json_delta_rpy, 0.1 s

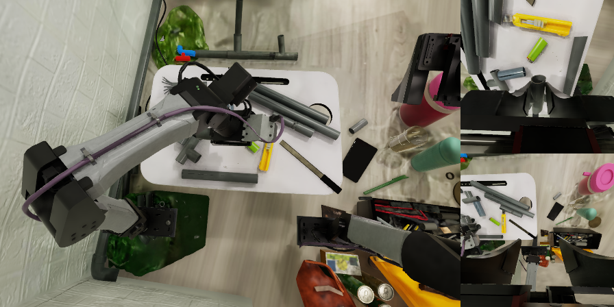R 271 -327 306, 47 0 -88, -1 -100 0, 87. L 242 28 94, 0 -36 -93, -100 8 -3, 31. Camera 56 -2 712, 22 4 -98, 6 -100 -3

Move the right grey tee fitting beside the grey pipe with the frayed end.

{"left": {"position": {"x": 10.6, "y": 7.9, "z": -0.1}, "rotation": {"roll": 0.1, "pitch": 0.0, "yaw": 0.5}, "grip": 0.00}}
